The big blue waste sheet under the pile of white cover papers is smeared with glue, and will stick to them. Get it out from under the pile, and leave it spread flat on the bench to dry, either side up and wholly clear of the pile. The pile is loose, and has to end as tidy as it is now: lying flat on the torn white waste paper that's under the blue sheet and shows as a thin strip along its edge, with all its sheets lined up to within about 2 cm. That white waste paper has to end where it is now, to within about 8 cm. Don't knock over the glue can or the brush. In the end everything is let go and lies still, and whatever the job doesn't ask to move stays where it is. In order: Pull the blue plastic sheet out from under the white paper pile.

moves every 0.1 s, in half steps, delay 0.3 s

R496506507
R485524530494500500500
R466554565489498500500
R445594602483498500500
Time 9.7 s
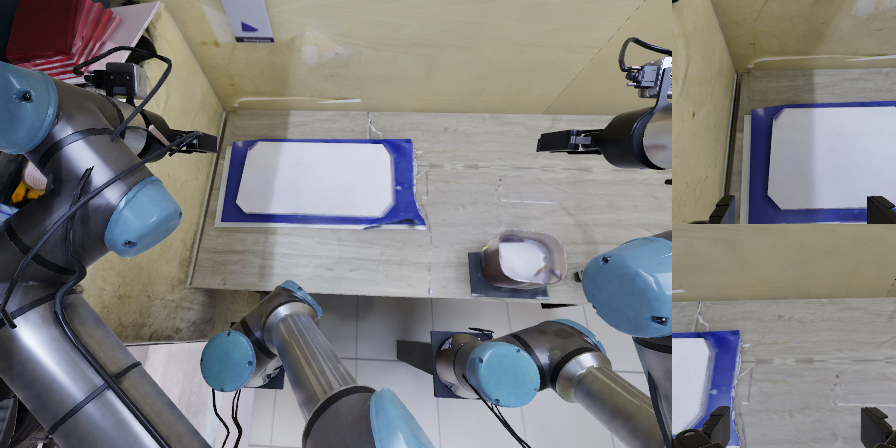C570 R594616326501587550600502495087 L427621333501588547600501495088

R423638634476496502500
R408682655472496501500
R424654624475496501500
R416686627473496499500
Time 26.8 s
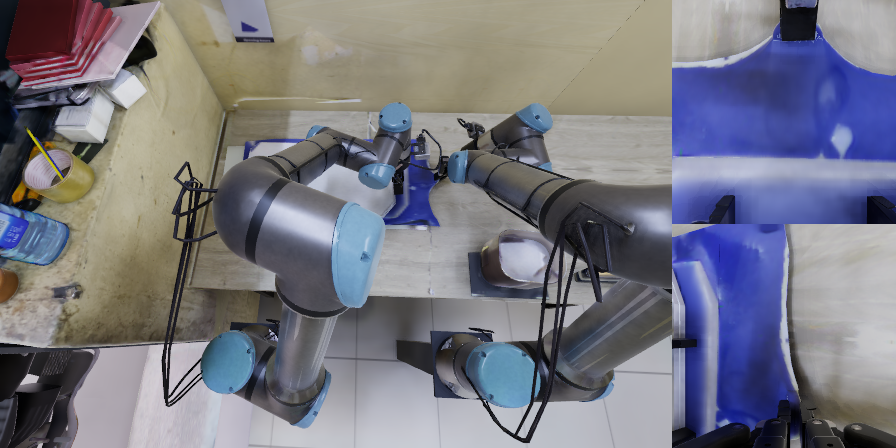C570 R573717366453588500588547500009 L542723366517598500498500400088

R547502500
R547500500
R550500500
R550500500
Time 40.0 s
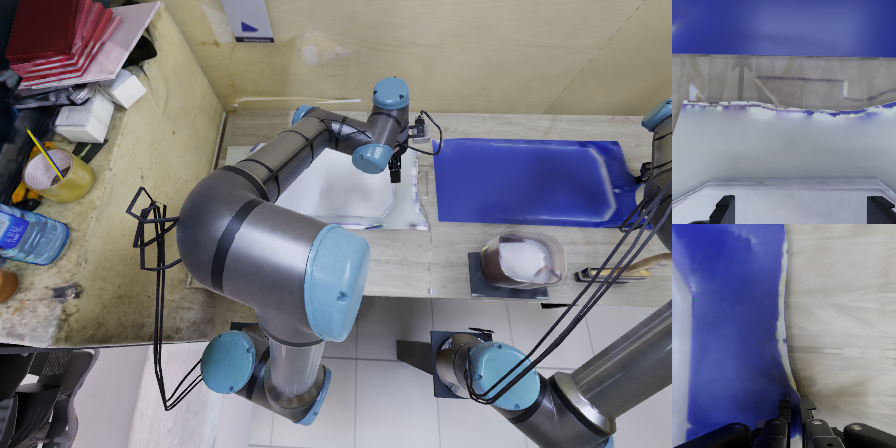C570 R730719361500600500600500500009 L537704367517598500498500400088

R500500500500500500515
R500500500500500500515
R500500500500500500515
R500500500500500500515
R500500500500500500514
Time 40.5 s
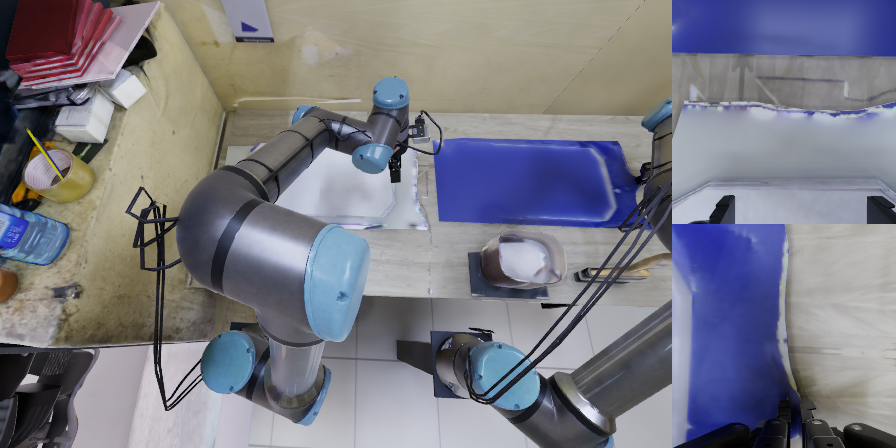C570 R730719361500600500600500500009 L537704367517598500498500400088

hold
hold
hold
hold
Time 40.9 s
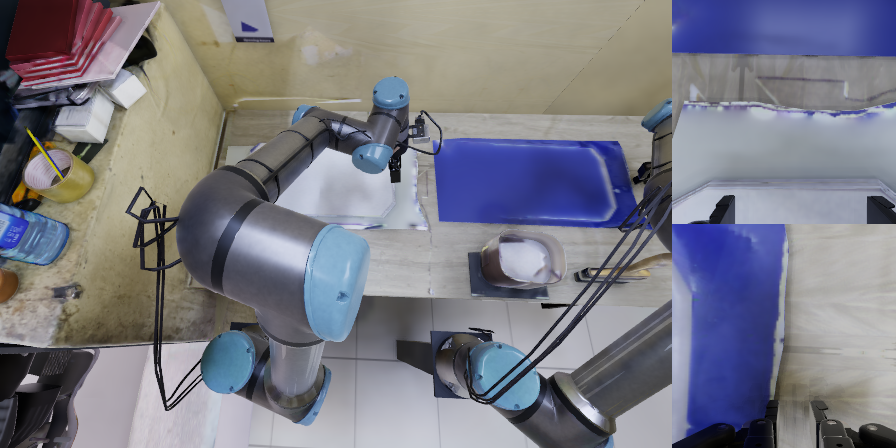C570 R730719361500600500600500500024 L537704367517598500498500400088

hold
hold
hold
R500488500500500500528
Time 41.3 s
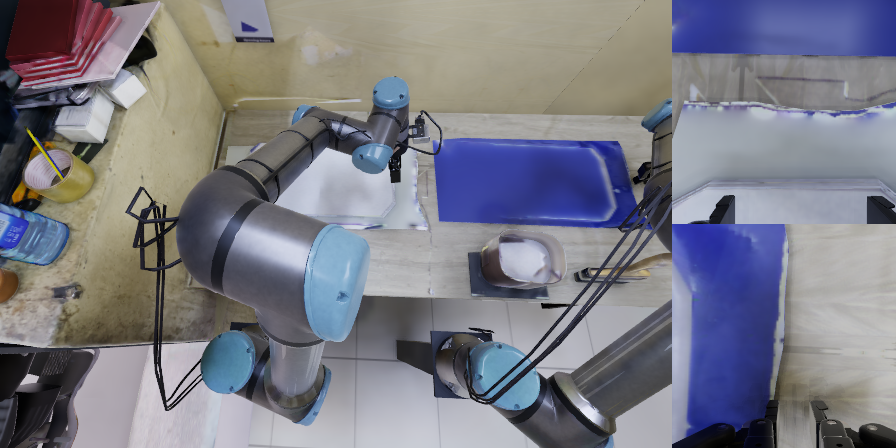C570 R730719361500600500600500500024 L537704367517598500498500400088

R500476500500500500528
R500472500500500500528
R499462501500500500540
R499454501501500499540
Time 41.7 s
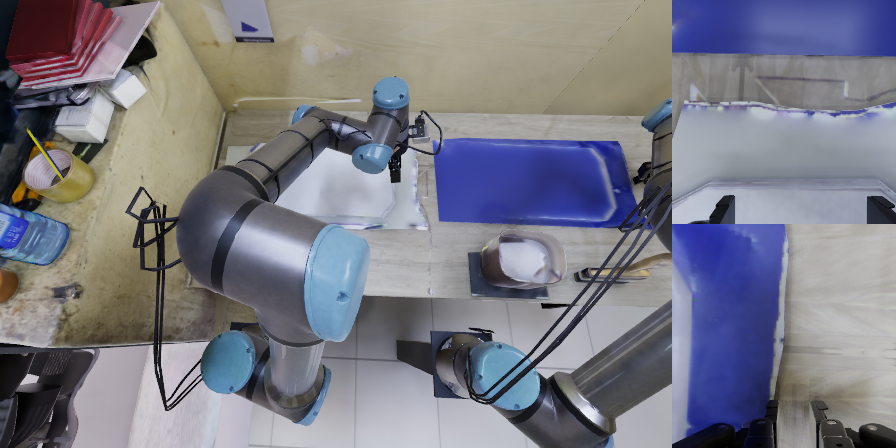C570 R730719361500600500600500500024 L537704367517598500498500400088

R496450502501500499540
R496448502501500499535
R496458502501500499530
R494456503500500500520
